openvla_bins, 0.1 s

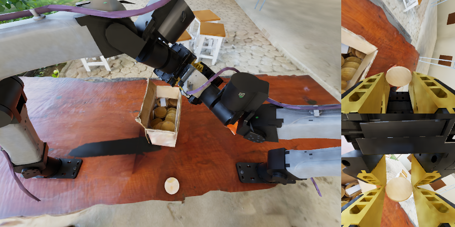R 61 -123 397, -50 -71 49, 59 -70 -40, 50. L 43 -139 399, 51 -6 86, 60 -69 -40, 50. Camera 515, 1 -56 -83

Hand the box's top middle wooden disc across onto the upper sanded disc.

128 128 128 128 128 128 121 127 129 128 128 127 129 182
